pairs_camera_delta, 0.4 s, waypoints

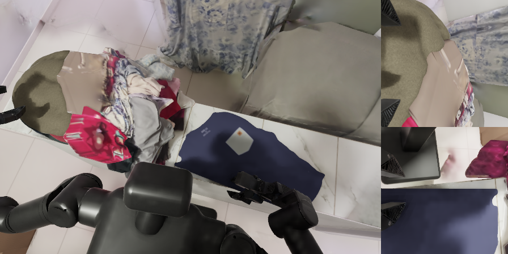R 171 245 1010, -47 12 87, 36 -88 32, 40. L -576 -100 836, 55 -39 74, 75 62 -22, 103. Camera 1060, 0 -34 -94

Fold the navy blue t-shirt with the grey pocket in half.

R: position x=+0 y=+2 z=+6 rotation rx=-0.1 ry=-0.1 rz=+0.0 grip=-1
